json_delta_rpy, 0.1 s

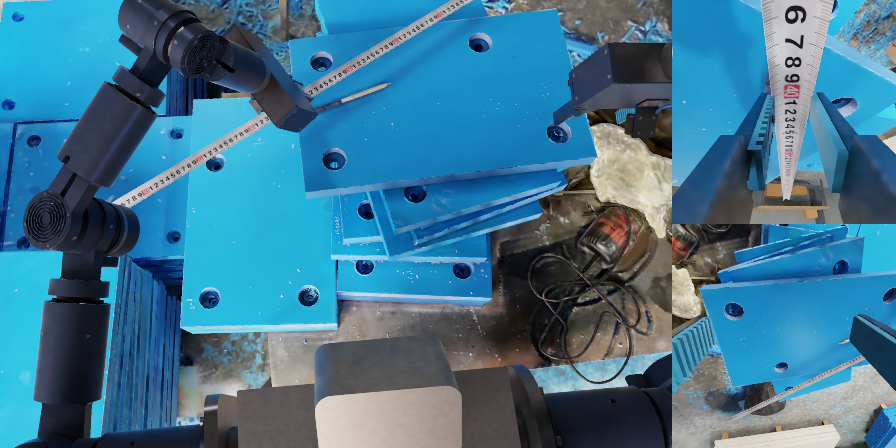R 377 -309 585, 16 15 -97, 0 99 15, 79. L 556 59 388, 29 -37 -88, 86 51 6, 21. Camera 45 33 1269, 30 -1 -95, -8 -100 -1

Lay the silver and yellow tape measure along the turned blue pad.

{"right": {"grip": 0.87}, "left": {"position": {"x": -10.4, "y": -18.8, "z": -1.3}, "rotation": {"roll": 0.0, "pitch": -1.0, "yaw": -5.7}, "grip": 0.11}}
